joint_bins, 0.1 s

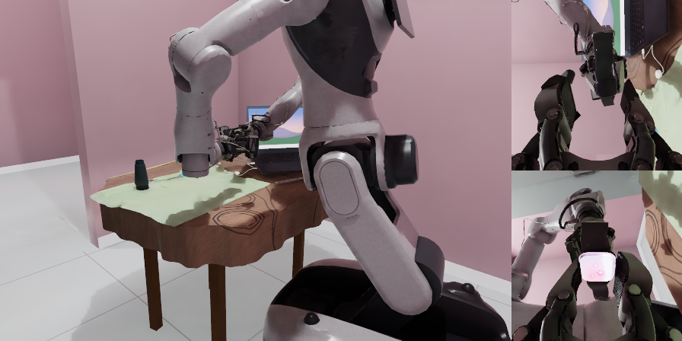R joints -36 -54 -6 -66 66 -31 52, 324 3 171, -7 100 -7, -15 -8 -99, 36. L joints 40 -45 13 -76 124 54 38, 269 67 184, 2 -100 0, 1 0 -100, 48. Camera -357 1076 424, 47 -84 -27, -87 -49 1

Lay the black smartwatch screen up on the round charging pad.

132 131 126 121 122 136 121 0 130 133 125 131 121 132 139 104
